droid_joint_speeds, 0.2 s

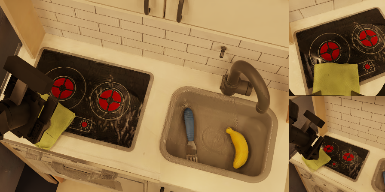R joints 26 95 42 -9 25 40, 309 99 50, 57 -20 -80, -34 -94 -1, 55. Camera 100 -195 915, 35 9 -93, 26 -96 0

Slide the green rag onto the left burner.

[0.00, 0.05, 0.01, 0.01, 0.01, 0.00, 0.29]
